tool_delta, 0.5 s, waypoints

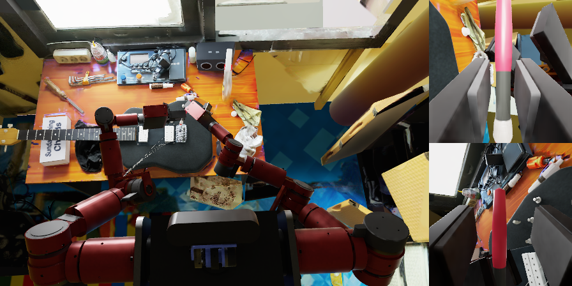R -98 1077 517, -55 46 70, 50 85 -16, 39. L -138 1085 491, 95 24 19, 26 -96 -8, 17. Camera 1250, -1 94 33, 100 1 0

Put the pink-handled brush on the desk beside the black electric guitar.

R486539417463494517501 L516489460542513504485
